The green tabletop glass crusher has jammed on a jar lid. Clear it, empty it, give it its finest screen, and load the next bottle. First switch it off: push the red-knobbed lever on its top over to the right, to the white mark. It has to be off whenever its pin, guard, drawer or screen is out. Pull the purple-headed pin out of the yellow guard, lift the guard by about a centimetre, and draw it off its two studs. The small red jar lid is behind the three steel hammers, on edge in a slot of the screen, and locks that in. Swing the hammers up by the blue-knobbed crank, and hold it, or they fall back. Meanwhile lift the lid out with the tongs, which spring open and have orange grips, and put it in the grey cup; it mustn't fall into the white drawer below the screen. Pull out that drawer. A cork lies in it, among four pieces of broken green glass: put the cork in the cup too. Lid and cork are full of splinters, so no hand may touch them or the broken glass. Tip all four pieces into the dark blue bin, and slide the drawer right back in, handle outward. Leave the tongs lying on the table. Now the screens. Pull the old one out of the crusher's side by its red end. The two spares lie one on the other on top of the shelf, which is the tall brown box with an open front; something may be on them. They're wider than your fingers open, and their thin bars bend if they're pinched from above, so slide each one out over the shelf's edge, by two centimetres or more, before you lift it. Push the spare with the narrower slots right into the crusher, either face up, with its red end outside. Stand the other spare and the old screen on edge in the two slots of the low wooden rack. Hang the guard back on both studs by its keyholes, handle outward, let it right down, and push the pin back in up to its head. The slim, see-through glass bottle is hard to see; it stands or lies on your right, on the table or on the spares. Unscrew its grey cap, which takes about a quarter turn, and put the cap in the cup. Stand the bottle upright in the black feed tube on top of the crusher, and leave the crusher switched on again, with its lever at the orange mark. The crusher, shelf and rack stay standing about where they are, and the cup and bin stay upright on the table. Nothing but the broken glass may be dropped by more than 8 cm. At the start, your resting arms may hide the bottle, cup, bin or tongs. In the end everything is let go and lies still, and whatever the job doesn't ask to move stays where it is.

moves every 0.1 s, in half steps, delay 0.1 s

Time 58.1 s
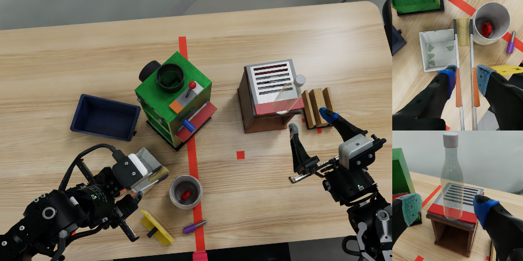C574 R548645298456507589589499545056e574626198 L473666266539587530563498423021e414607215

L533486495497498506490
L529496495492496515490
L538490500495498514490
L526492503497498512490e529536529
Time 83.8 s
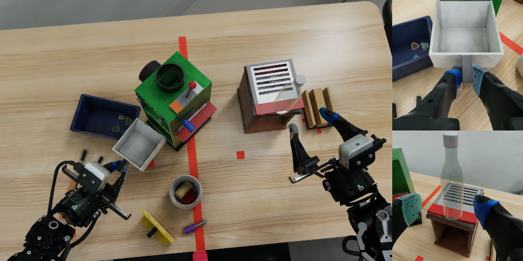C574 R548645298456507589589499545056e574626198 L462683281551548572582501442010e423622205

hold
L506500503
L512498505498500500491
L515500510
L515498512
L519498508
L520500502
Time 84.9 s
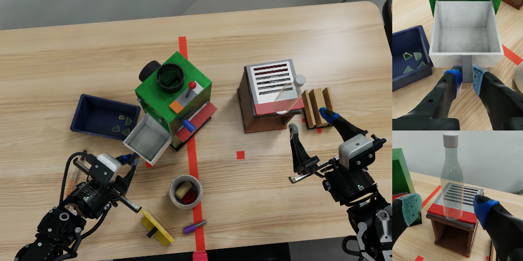C574 R548645298456507589589499545056e574626198 L468683285552548571581500441010e425625207

L503504508498506500491
L505502513500508500491
L505502515500508500491
L505500515500508500491
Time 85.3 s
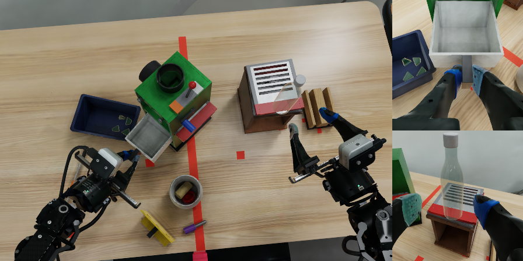C574 R548645298456507589589499545056e574626198 L469683287555548568578500437010e426625210

L505500511
L502502504
hold
hold
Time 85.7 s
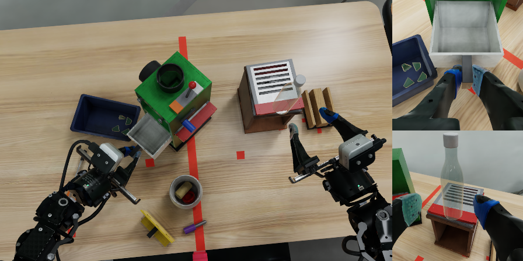C574 R548645298456507589589499545056e574626198 L469683289557548567576500435010e427626212

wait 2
L510502515498508500491
L519504532498514500491
L526512541500510500491
L525520535
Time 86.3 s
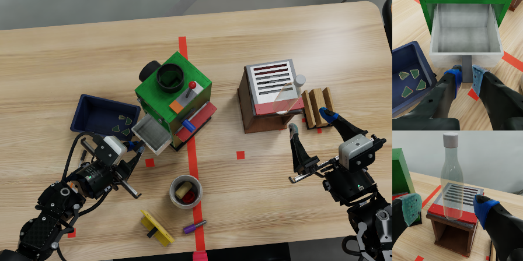C574 R548645298456507589589499545056e574626198 L472683293561549563572499431010e429627216

L518520520
L512516515
L510514515
L512512515
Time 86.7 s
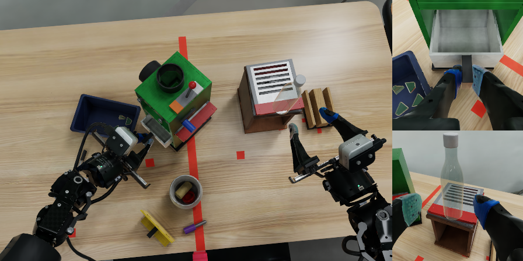C574 R548645298456507589589499545056e574626198 L475686297561549563572499430010e433629221

L509508513
L505506509
L505504507
L509502509
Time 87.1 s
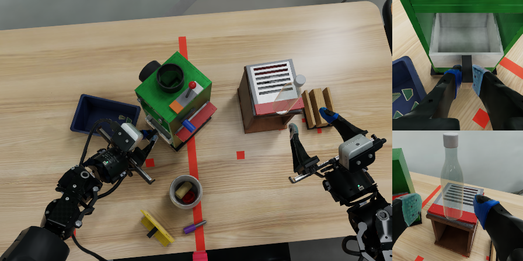C574 R548645298456507589589499545056e574626198 L477688299561549563572499431010e436631224

L511502511
L509502509
L504502504500500502514
L504500504500500500514
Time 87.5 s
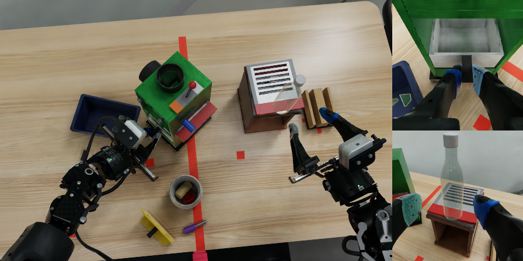C574 R548645298456507589589499545056e574626198 L479689301561549562572500430010e438631225

L502500502500500500512
hold
L498504498
L498504498
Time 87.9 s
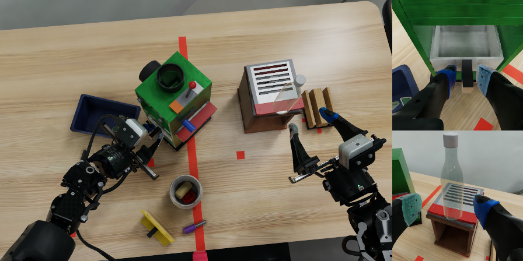C574 R548645298456507589589499545056e574626199 L479688301561549563572500430023e437631226

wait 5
R492502519 L491492489
R484504537 L482484482
R485502531 L484486484
R487504527 L487486487
R487506527 L487482487
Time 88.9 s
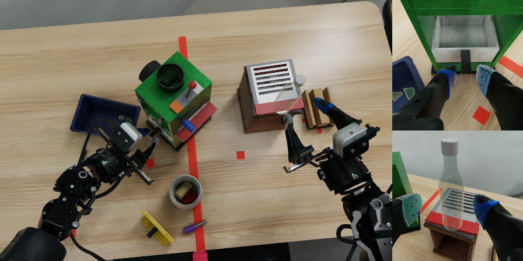C574 R545644302455506589589499545056e573628202 L477687299561550562571500430023e435630223

R485504529 L483484486
R490502517 L489488491
R493504513 L495490491
R493506513 L493490493
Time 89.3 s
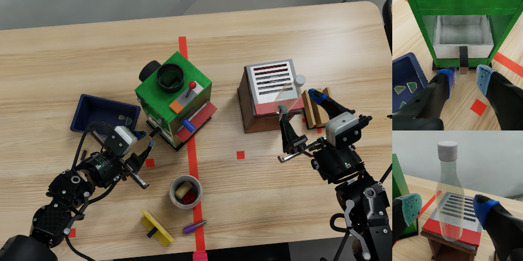C574 R543645307455506589589499545056e572630207 L475685296561549562571500430023e432628220

R492504515 L489490493
R492504515 L491490493
R492504515 L491490493
R490504515 L491490493
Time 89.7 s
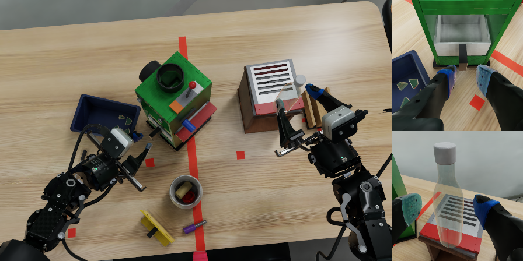C574 R542645309455507589589499545056e571631209 L473683295561549562571500430023e430628219

R493502509500502500460 L494494495
R498504504500502500460 L498496498e492492503
R498504502500500502460 Le493494505
R498504500500500500465
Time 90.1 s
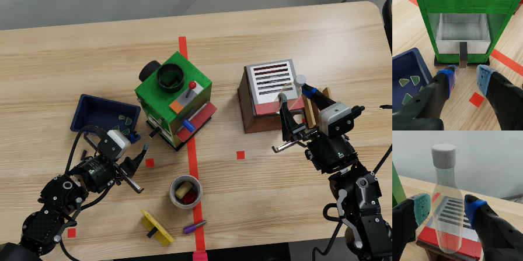C574 R542645311456506589590499544035e570632210 L472682294561549562572499431023e429627218

R498504500498500500465 L500494504
R496504500498500500465 L500494504
R498504500 L500496504
R498504500
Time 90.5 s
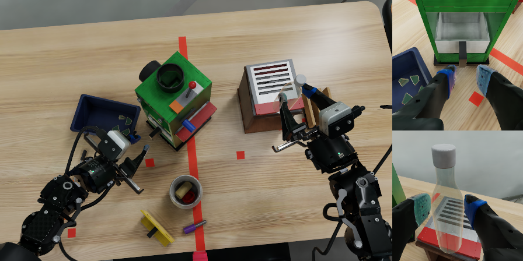C574 R542645311456506590590499544035e570632211 L472683294561550562572499430023e428626218

R498502500
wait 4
R500480496 L512482485505510509500
R501458492500498498490 L523464472512522519500
R507438467507492487490 L534450463516530522500
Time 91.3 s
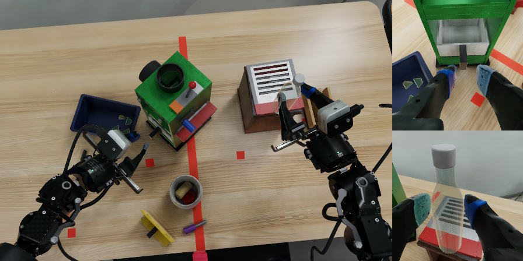C574 R541645310456509589590500544035e571631209 L473679293561550562569505428023e427625217

R520422446516490478490 L539454458514530522500
R499446434519488474490 L536454460514530522519
R475474431517486472490 L536456462514530522519
R476486455512490483490 L525472474508520515511
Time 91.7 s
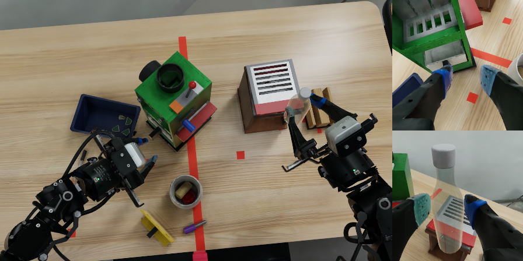C574 R541637300451511586585483550035e576626202 L479670287564554554551523417036e421619215

R469498469511490487490 L522474480509516511500
R459508472516490482490 L520474478510518515500
R448518462514488483490 L522470478510520515500
R445522468511490487490 L524470480510520515500
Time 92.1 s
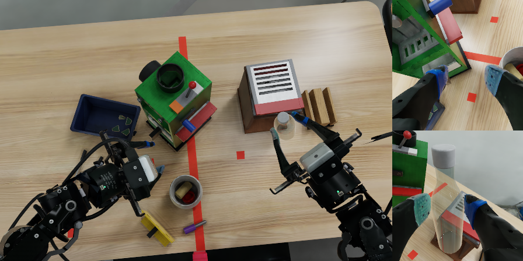C574 R535639294448514584579470554035e576624197 L482666283564557551540532414041e419617215

R444526474512490485490 L522472480510522517500
R442528476512490485490 L524470478510522515500
R444530480511490487490 L522472480510520515500
R443532484511490487490 L522474480510522517500
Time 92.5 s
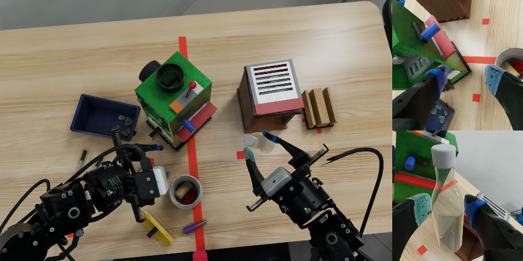C574 R523648286444517581569456558035e573626196 L487659279564561546522543412041e418615216

R443532486512490485490 L522474482512522517500
R449528489512490485490 L522476486512520515500
R458524494511490487490 L520480486509518513500
R468520497509492489490 L515482488507514511500
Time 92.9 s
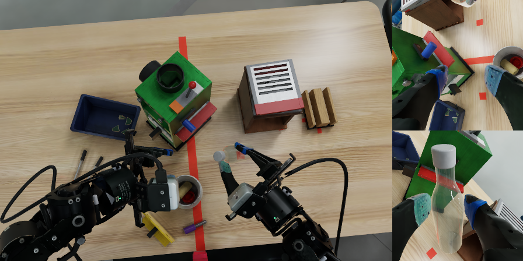C574 R513655283441519578561447559035e569629197 L490655277563565543507550414041e418614218

R474512499509494491490 L515484490507512509500
R478508500509496493490 L515488492505510507500e498488518
R490500503506498497490 L511494493502508504500e496484518
R492500501507496495490 L509492495503508506500
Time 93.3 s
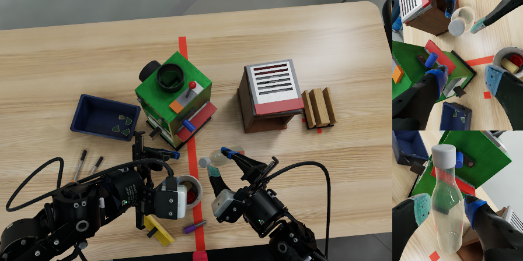C574 R507661282439522576553440560035e567631198 L493652275562567540496554416041e418612220

R492498503509494493490 L507492495505508509500
R490500503509494493490 L513488491505510507500
R492500503509496491490 L513488489505512507500
R492500503507494491490 L513488491505512507500e500486520
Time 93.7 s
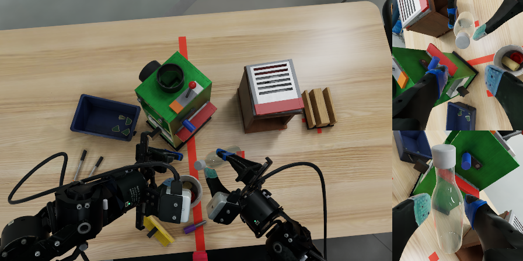C574 R506662281438523575548435559035e566632199 L494651274561569539489556418041e418611222

R490498503507494493490 L513490491505510509500e500484522
R496496504506496497490 L509492495504506504500
R498494502 L506496497
R500490504
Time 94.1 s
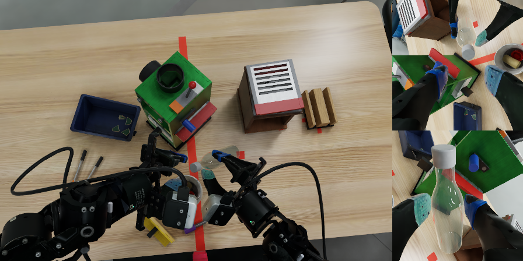C574 R504664281438525574543432560035e566632200 L495649273559571538483558420041e417609225

R500490504
R500490504
R500490504
R500492504
R502494504
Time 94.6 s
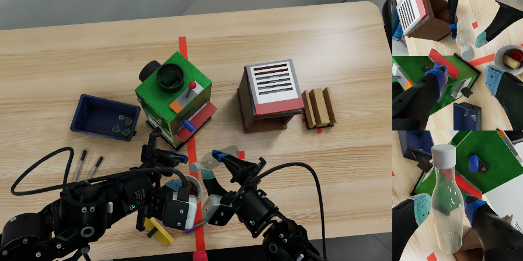C574 R504664281437525574543432559035e566632200 L495649273560571538483558420041e417609225

R502496502
hold
hold
L512514505500500502500
L523530510
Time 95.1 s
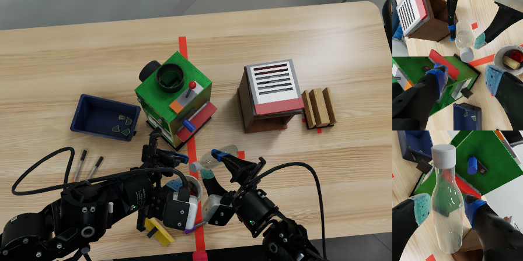C574 R504663281437524574543432559035e566632200 L496649273560570538482558420041e418610226

L524538517498500504500
L518538516
L511526511
L502516504498498502460
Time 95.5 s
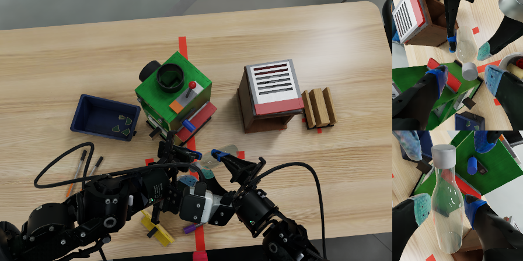C574 R504663281437524574543432559035e566632200 L501654275560571537481558421041e422614230

L496510502500498500460
L496508500500498500473
R496502498 L496504502500498502484
R498502498 L496504502498498502484
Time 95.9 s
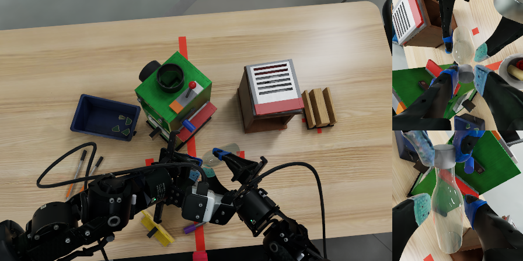C574 R504663282438523575544431558035e566632200 L502655275560571537480558421017e423615230

L494504501498498502484
L496504504473466485490
L496502502447434468490
L498504502435422463490
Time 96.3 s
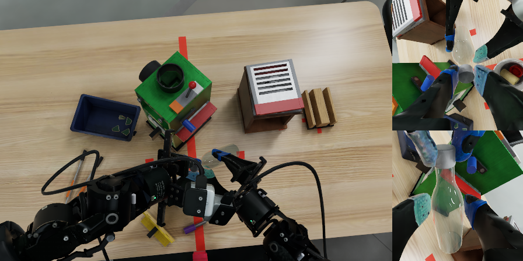C574 R504663281437524574543432559035e566632200 L502655275560571537498547412017e423616229

L498504502435422463490
L498504500435422463490
L496504498434422461490
L496504498434424461490
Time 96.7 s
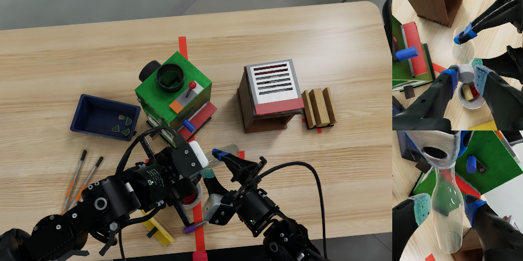C574 R504663282437524574543432559035e566632200 L501655276559571538549505413017e425620226

L498506496434424461490e530542467
L500506496434424461490e540546464
L501506494432422461490
R496496500 L493494491458454476490
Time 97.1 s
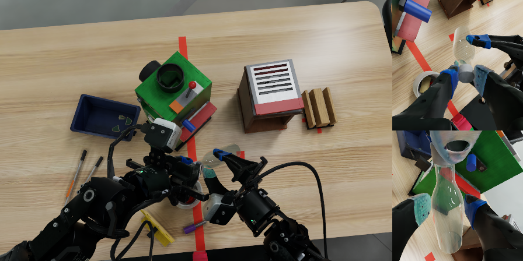C574 R505663282438524574543432559035e566632201 L501655276559572538581450469017e431628220

R496496500 L485484486487486493490
L480480482e498504478
L480478482e502506476
L491486489
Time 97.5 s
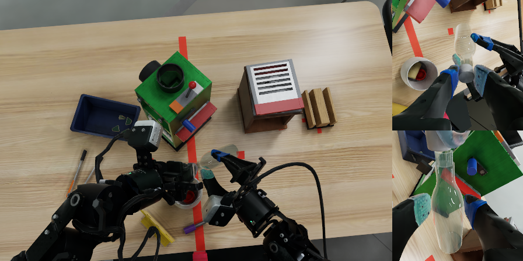C574 R504663281436523574543432559035e566632201 L497653274558573537581443486017e432630216

R502504500 L500488498
L502496498
L502496498
L502496498
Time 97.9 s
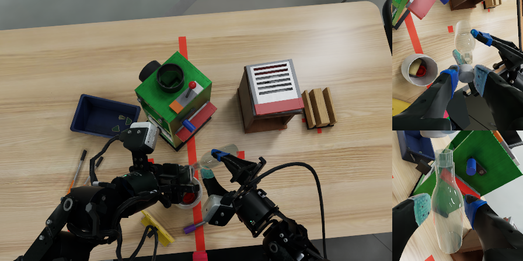C574 R504663281437523574543432559035e566632201 L497652273558573536581442487017e433630215

L502496498
hold
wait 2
R522482500495500508490 L487516489499506510490
R544464501491500513490 L474534479500510522490
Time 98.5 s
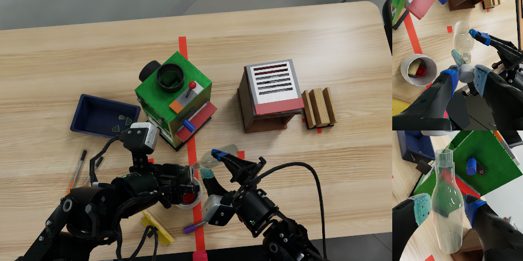C574 R504662281436523574544433559035e567632200 L497652273558573536581443486017e432630214

R543442513492500517490 L478548478501510528490
R524434521490500519490 L494550479500512524490
R513428526490500519490 L500550482498512522490e514510499
R509428529492500517490 L497552490500510522490e520516498
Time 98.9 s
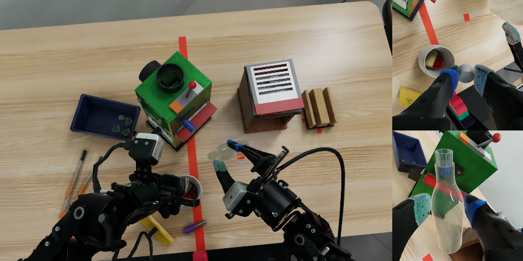C574 R510652284434521572553445564035e571629200 L493660269547581534588457479017e431629214

R503424532494500517490 L507556487498510520490
R499422532492500517490 L508562485498510522490
R499422532492500517490 L505554486498508520490
R498422534494500519490 L503546492500508518490
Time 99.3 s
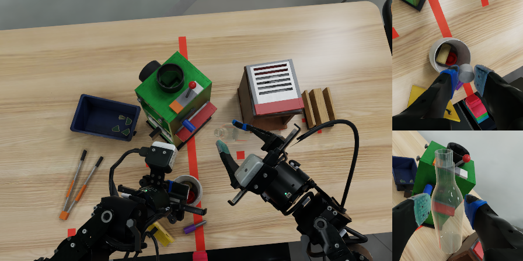C574 R511641289433520571559456568035e572630203 L493670267538587531592470474017e434631214

R498424534494500519490 L502542496500508516490e529518495
R494424536494500519490 L504526498499504510490e527518491
R492422535494500519490 L505512494
R490424535492500519490 L498504500
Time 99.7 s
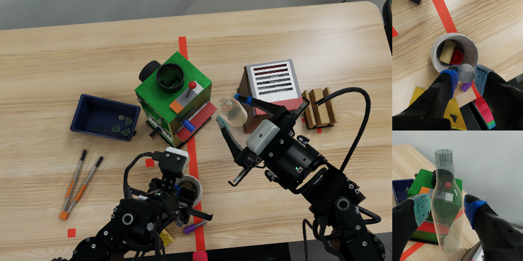C574 R510626296430515570565472571035e569633213 L495677266530591529593479469017e438634214

R476436540494500519490
R461446544494502519490
R453460545490500517490 Le511506489
R443476542492498515490e459502564 Le513508487
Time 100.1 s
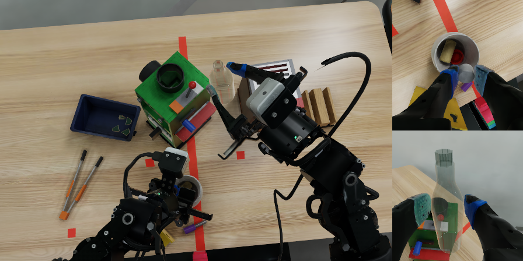C574 R505614304429510570568484571035e564635225 L494677266530591529593479469017e439634214

R437488542495500514490
R436500538493500509490
R459498524495500506490
R468504521498500504490
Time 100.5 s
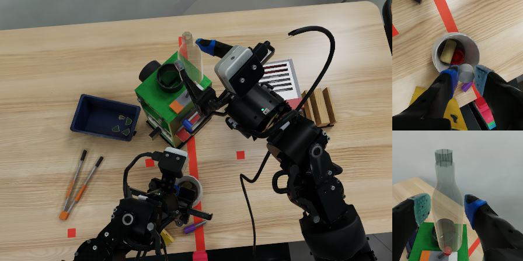C574 R494611311429508570569494572035e555636234 L494678266530591529593479469017e440635213

R467508523498500504490
R463508522495498506490
R470504519
R480504514500500504490 Le509506491
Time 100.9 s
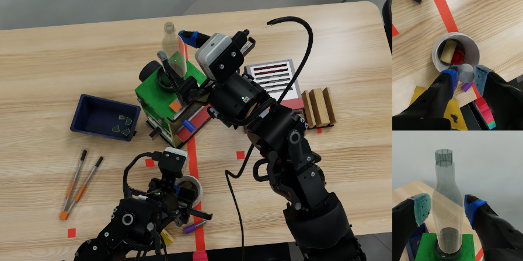C574 R488612315428507569569497572035e550635238 L494678266530591529593479469017e440635212

R489508505 Le511506491
R498516504
R498520502e512498499
R498524500e514498499
